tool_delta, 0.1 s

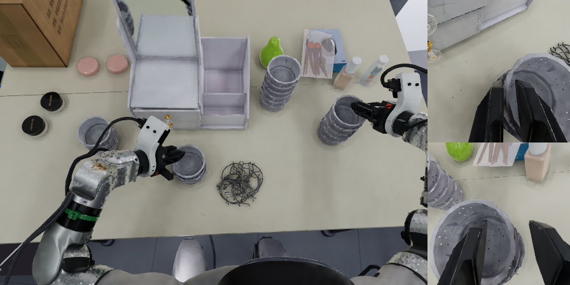R 331 577 315, -30 65 70, 95 29 14, 37. L -77 621 221, 62 66 43, 74 -30 -60, 10. Camera 694, 0 93 37, 100 0 0

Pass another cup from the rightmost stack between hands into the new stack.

R499499501500500500501 L499500501500500500490
